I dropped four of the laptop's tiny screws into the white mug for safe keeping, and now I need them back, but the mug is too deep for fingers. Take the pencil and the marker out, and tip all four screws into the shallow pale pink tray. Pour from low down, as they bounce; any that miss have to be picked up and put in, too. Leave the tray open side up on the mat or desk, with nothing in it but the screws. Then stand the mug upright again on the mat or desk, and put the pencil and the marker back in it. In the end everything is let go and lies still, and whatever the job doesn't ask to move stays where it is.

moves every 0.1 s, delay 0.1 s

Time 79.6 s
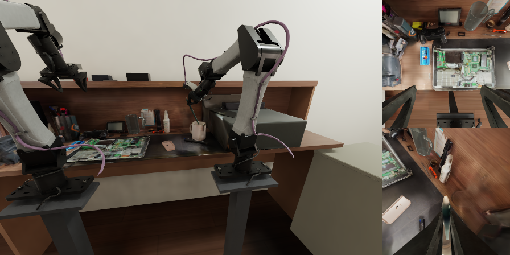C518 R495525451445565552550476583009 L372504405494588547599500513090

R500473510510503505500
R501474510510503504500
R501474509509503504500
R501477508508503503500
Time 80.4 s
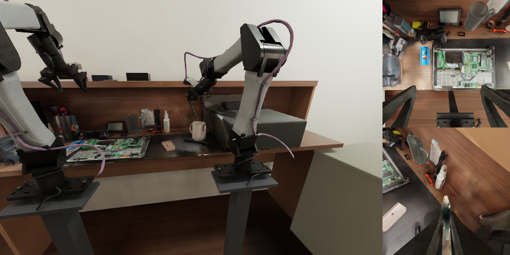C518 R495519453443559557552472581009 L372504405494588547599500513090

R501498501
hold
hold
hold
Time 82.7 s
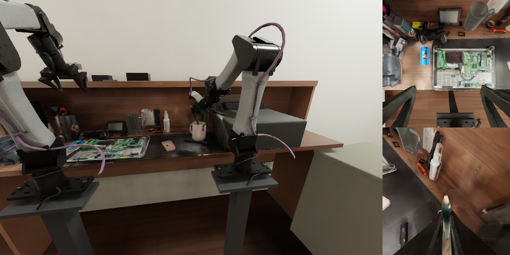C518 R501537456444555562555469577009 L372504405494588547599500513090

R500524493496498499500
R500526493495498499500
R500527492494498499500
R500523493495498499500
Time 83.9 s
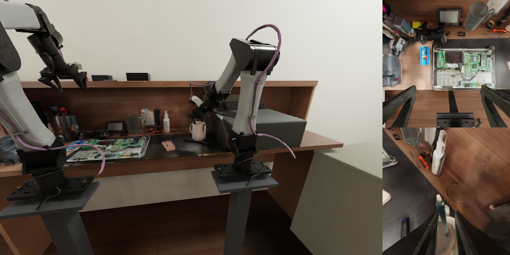C518 R502545454444558559554471579023 L372504405494588547599500513090

hold
hold
hold
hold
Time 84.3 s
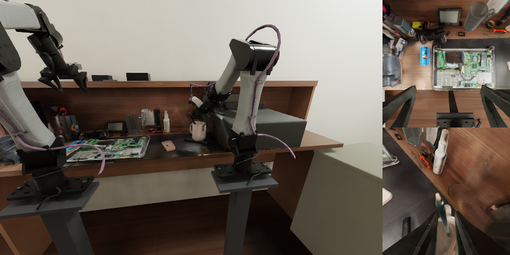C518 R502545454443558559553472580023 L372504405494588547599500513090

hold
R504498495498500499500
R507496489497499499500
R513491482496500497500
R517485476496501496500
R512489471494502491500
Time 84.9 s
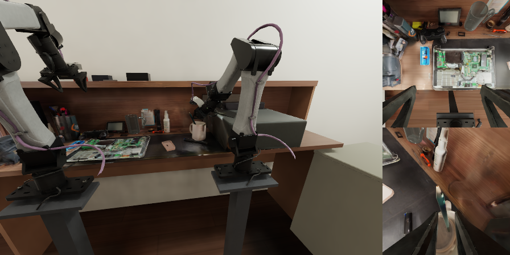C518 R504544452444560558553472580023 L372504405494588547599500513090

R505499469491504487500
R496513468487505481500
R489517469486505478500
R489517473487506476500
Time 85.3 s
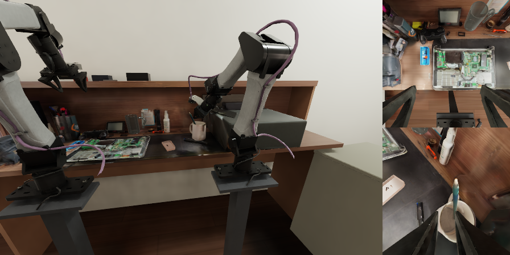C518 R503543443451569553550472582023 L372504405494588547599500513090

R493517478487508475500
R497522483487509474515
R500524486487509473515
R504524489488509473508
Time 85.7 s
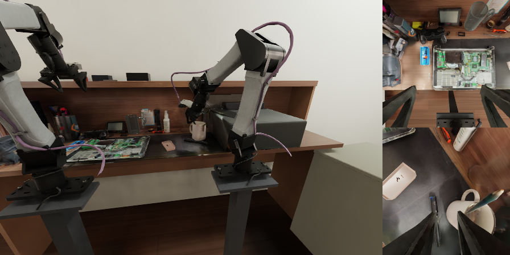C518 R496548437468584544543471585033 L372504405494588547599500513090

R505523491489509473500
R506521492490508472500
R506520492490508472500
R507518492490507472500
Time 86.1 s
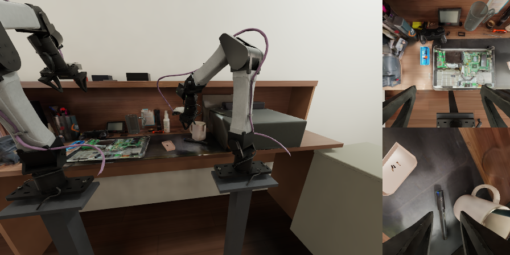C518 R492556435491593535540472587037 L372504405494588547599500513090

R508517492489506471500
R509514492488506471500
R509512492488505471500
R513506490491504477500
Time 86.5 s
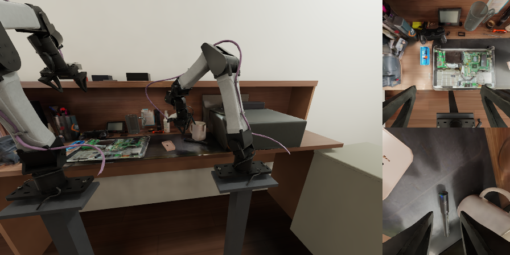C518 R489562436513596525536472589037 L372504405494588547599500513090

R514503489492503479500
R514500489493503481500
R509500493494502482500
R509501492494501484500
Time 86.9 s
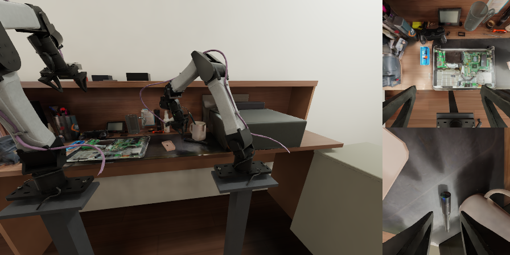C518 R488565437527595517535474590037 L372504405494588547599500513090

R510500492495501486500
R509498493496500488500
R507498495498500489500
R506498495498500490500
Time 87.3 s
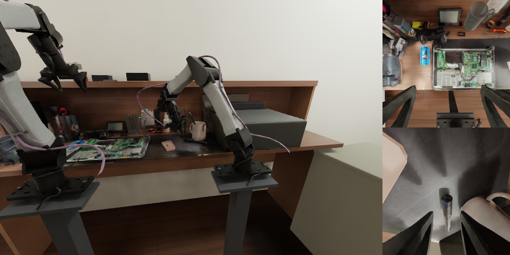C518 R487567437532594514534475591037 L372504405494588547599500513090

R508498494498500491500
R510496493498500492500
R511495493498499492500
R511495493498499492500
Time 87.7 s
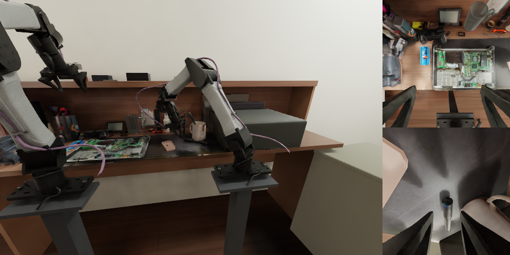C518 R486568437534593513534475591037 L372504405494588547599500513090

R511495493498499492500
R509496494499500493500
R507497495499500495500
R505499496499500496500
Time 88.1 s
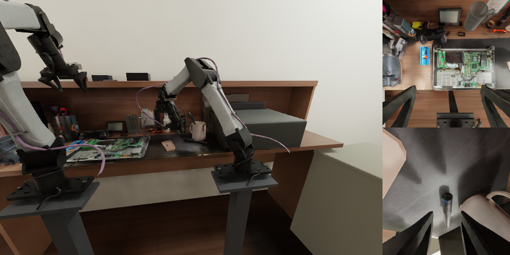C518 R487567436538592513532474591037 L372504405494588547599500513090

R503500498
hold
hold
hold
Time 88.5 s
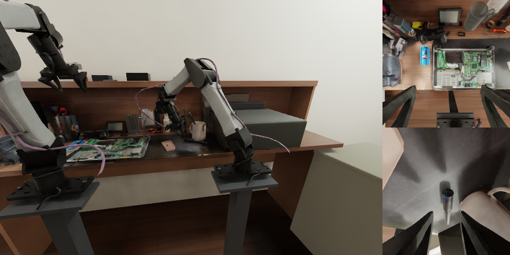C518 R489566435541591512532474591037 L372504405494588547599500513090

hold
R499505503501499502500
R500509505501498502500
R503516505501498502500
R506519505
R506519505
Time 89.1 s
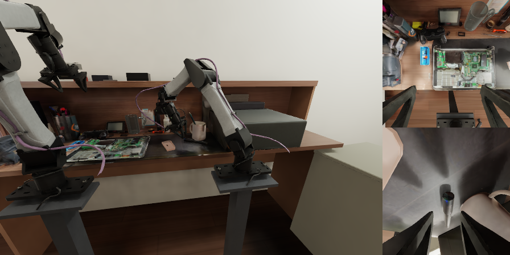C518 R489569436540591513531473591037 L372504405494588547599500513090

R506516506
R506514506
R507514505
R506513504
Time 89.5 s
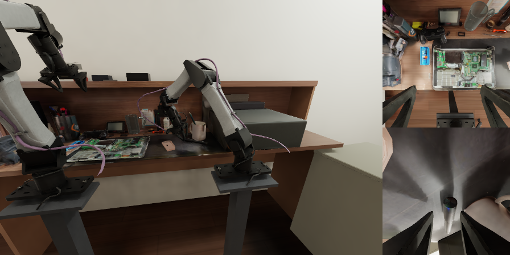C518 R490573436539591513531473591037 L372504405494588547599500513090

R505510504
R506510503500499500500
R507509502499499499500
R507509501
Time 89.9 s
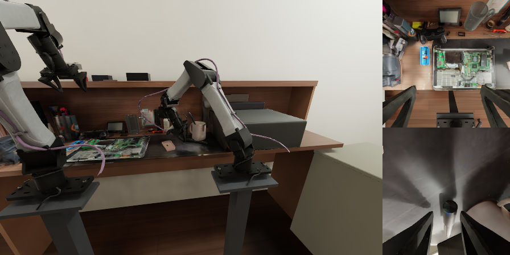C518 R491574436539591514530473591037 L372504405494588547599500513090

R506507501
R505506501499500500495
R505505501499500500495
R505505501500500500492
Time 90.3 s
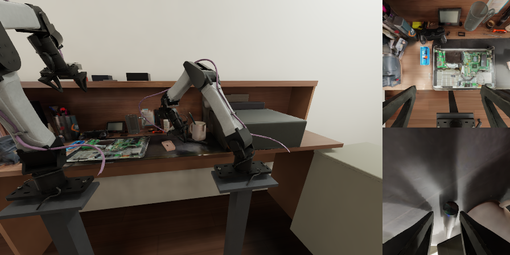C518 R491575436539591513530473592034 L372504405494588547599500513090

R505505501499499500492
R504504501500499500492
R501502502500499500492
R500501501500500501492
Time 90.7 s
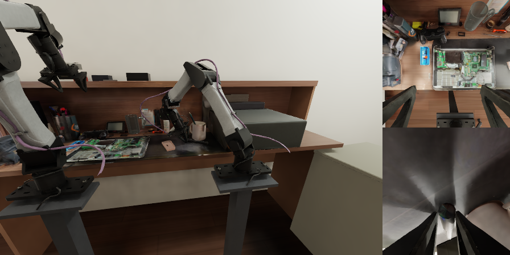C518 R492576436540591513530474592023 L372504405494588547599500513090

R499500501500500500492
R500500500500500500492
R500500500500500500495
R501492499499500500495
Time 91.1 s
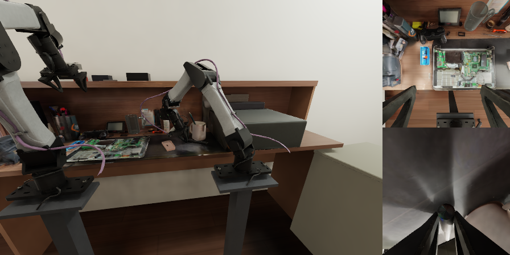C518 R492577437540591513530474592020 L372504405494588547599500513090

R501484498499500500506
R500469498500500504500
R497455498502499508500
R496442498505499517500
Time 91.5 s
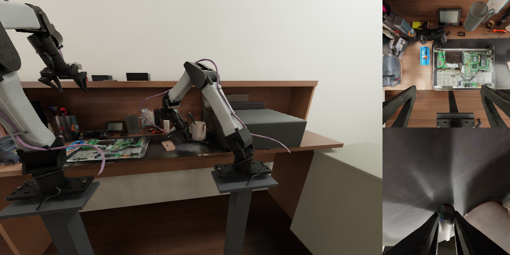C518 R493575436540591512529475592020 L372504405494588547599500513090

R496436497507498524500
R500437493508498527500
R499441493508498528500
R498445494508497529500
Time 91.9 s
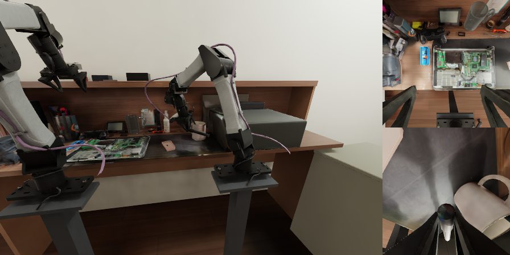C518 R495557435521596519534474590020 L372504405494588547599500513090

R496446496508496529500
R497446499509496529500
R497444501510495530500
R497443504510495530500
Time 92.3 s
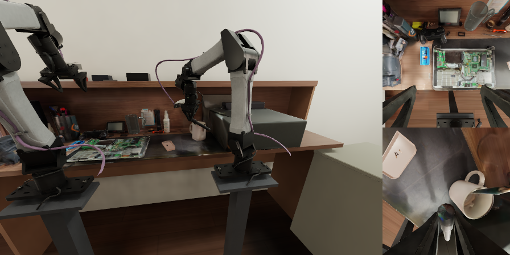C518 R498542434497596528540476588020 L372504405494588547599500513090

R497441505511494530500
R496441508512494531500
R495440510514493531500
R493446513515493532500
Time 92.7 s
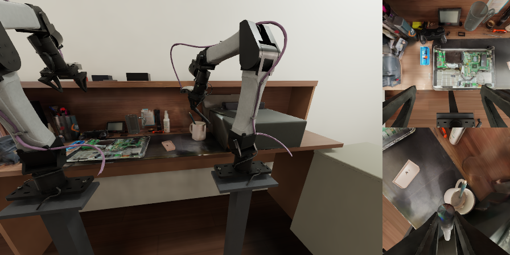C518 R502527437473589537547479586020 L372504405494588547599500513090

R491451516515493532500
R489463519515492532500
R488469523515492532500
R486473516514492525500
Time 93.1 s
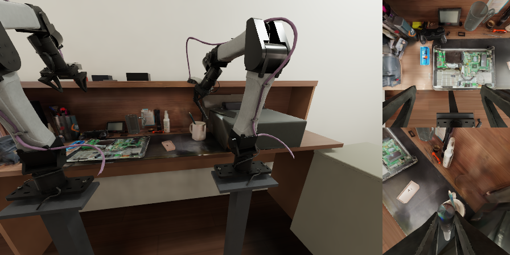C518 R505519442452576544552484584020 L372504405494588547599500513090

R486474515513493523500
R486476513513493520500
R489481513511495519500
R492482512510496517500
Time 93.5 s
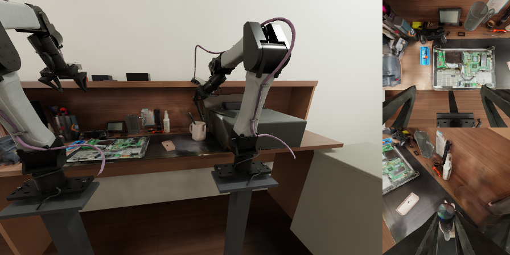C518 R505520447439564547553488584020 L372504405494588547599500513090

R491480509509496514500
R491482507508496511500
R493486505506497509500
R495491504504498508500
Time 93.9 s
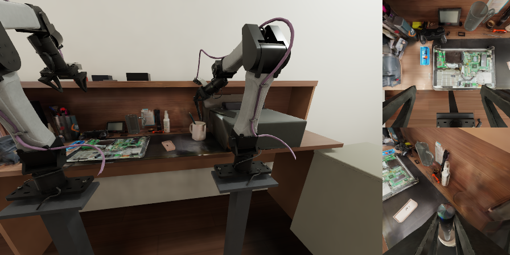C518 R505519449434556549553489584020 L372504405494588547599500513090

R496494503502498507500
R495493503503498507500
R494490502503498506500
R494488501504498506500
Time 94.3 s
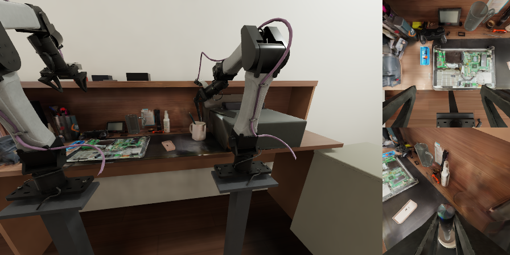C518 R505521450433555549554491584020 L372504405494588547599500513090

R494486501504498505500
R494487501504498505500
R494487501504498505500
R495488501504498504500
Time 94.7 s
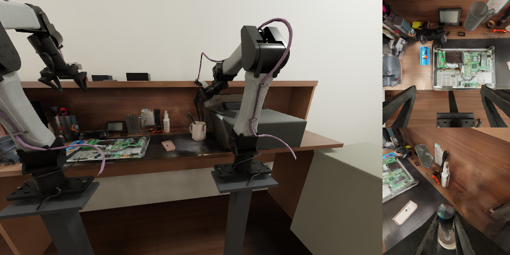C518 R505520450432554549554492584020 L372504405494588547599500513090

R496491500503498503500
R498494499
R499496499
R500497499
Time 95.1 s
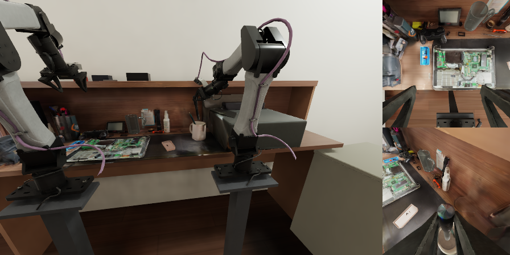C518 R504518450429551549553492584020 L372504405494588547599500513090

R501498499
R501499499
hold
hold
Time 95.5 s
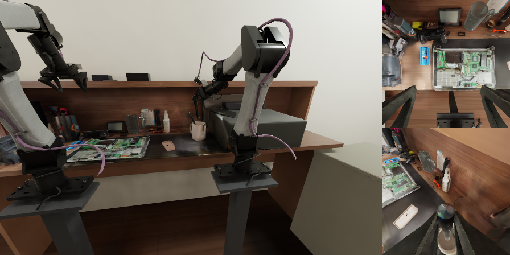C518 R504518450429550549553491584020 L372504405494588547599500513090

hold
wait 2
R502504504502504499500
R504507507504508499500
R505517509505513498500
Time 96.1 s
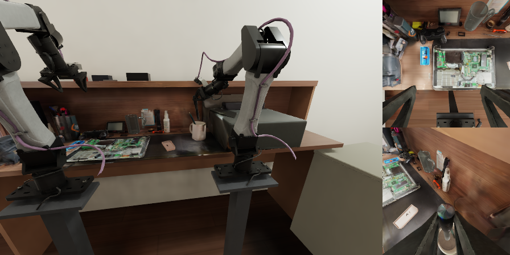C518 R504519450430550550554491584020 L372504405494588547599500513090

R506523512507516498500
R504530511508517497500
R504531512509518497500
R504518513509515498500
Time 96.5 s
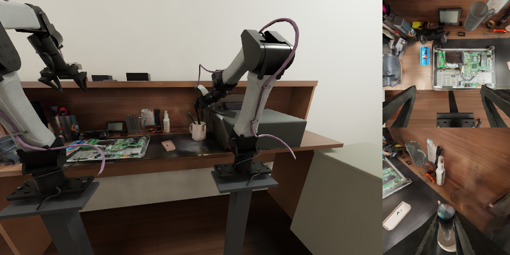C518 R506531449438552559563488577020 L372504405494588547599500513090

R504510514509512499500
R503505514509510500500
R501509510507508500500
R500513507504507499500
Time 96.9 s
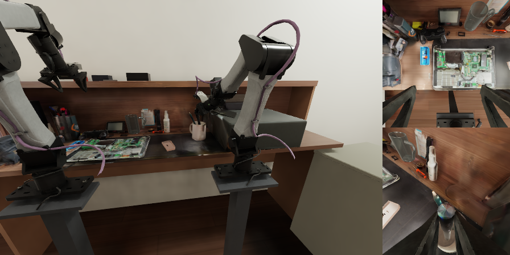C518 R507538450445550567570484569020 L372504405494588547599500513090

R500511507503506499500
R499509506502504499500
R499509505501503500500
R499509504
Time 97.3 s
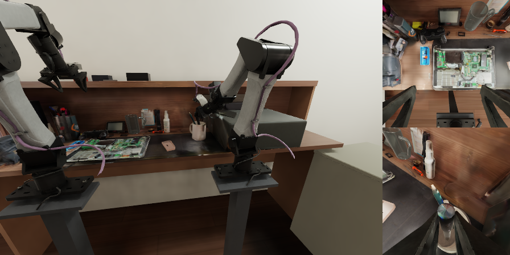C518 R507542450448550570572482567020 L372504405494588547599500513090

R499510503500501499500
R498510502499501499500
R498509502
R498507502
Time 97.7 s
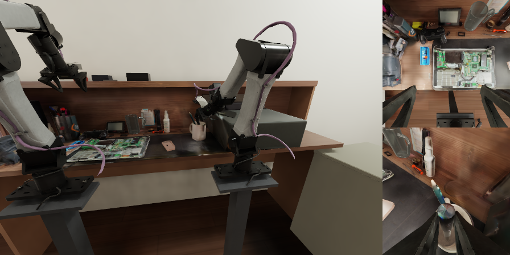C518 R507544449448550569573483567020 L372504405494588547599500513090

R498505503
R498503504
R498503504
R498503504500501499514
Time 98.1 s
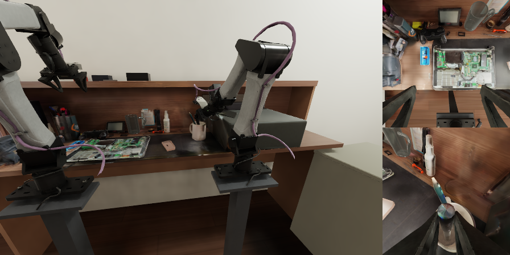C518 R507545449449551569572483567020 L372504405494588547599500513090

R499502503500501499514
R500500503501501500510
R500498502
hold
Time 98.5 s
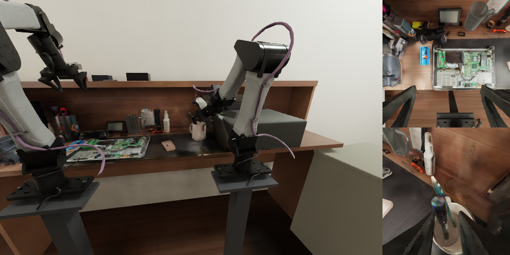C518 R506546450449551570573482566033 L372504405494588547599500513090

hold
hold
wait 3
R503499493497499499500
R506498487495498499500
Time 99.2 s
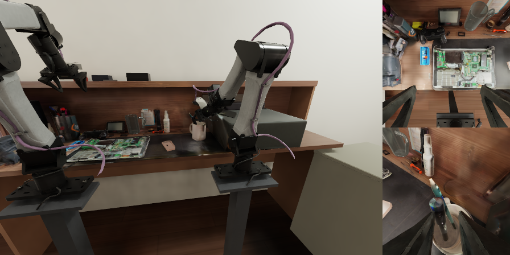C518 R507545450450551570573482566033 L372504405494588547599500513090

R510490477493497499500
R512480469493495499500
R511474465490492500500
R508474463486488500500
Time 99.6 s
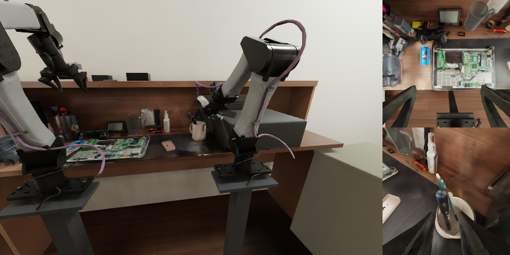C518 R509542444449554567572485568033 L372504405494588547599500513090

R504476465482486500540
R502479464480484500540
R501483471484487500537
R501486479488490501517
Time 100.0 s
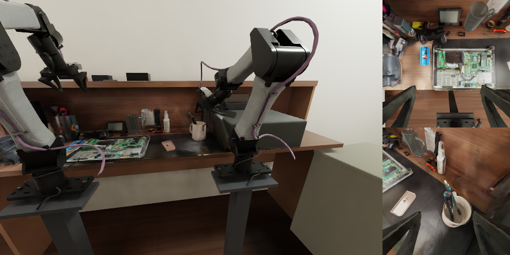C518 R511530439443560556566493575076 L372504405494588547599500513090

R500497484491493501509
R500502487493495500500
R500502489496496500500
R500499492497497501500
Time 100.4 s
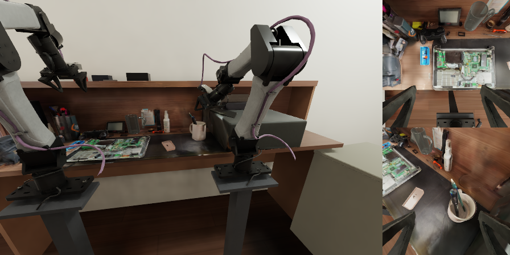C518 R511529436440563549562498578088 L372504405494588547599500513090

R499497494498497501500
R499496495
R500496497
R500497498
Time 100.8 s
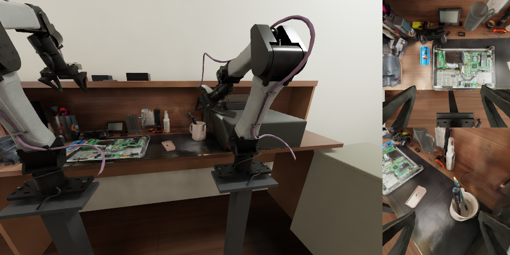C518 R511529435439564547561500579088 L372504405494588547599500513090

hold
hold
hold
hold
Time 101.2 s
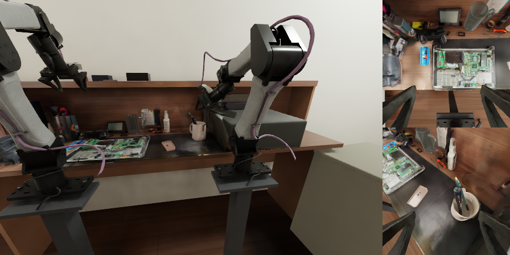C518 R511528434438564545560501580088 L372504405494588547599500513090

hold
hold
hold
hold
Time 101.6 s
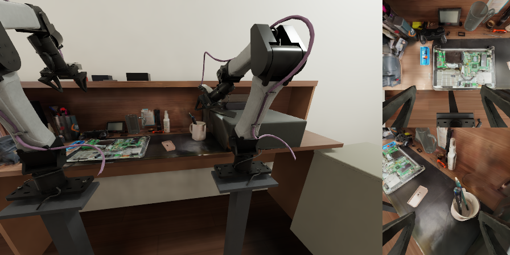C518 R511528434438564545560501580088 L372504405494588547599500513090

hold
hold
hold
hold
